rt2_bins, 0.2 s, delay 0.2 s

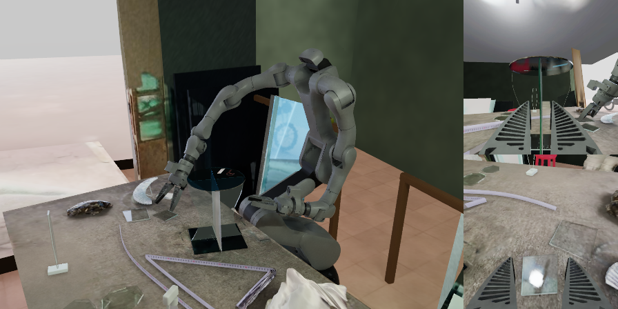R 713 -74 58, 58 29 -76, 44 -90 0, 104. L 378 225 164, 96 -9 27, -9 -100 -1, 39. Camera 1006 1690 959, -32 -88 -34, -94 34 0

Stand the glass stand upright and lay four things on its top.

0 128 128 128 128 128 128 32 128 128 128 128 128 128 170
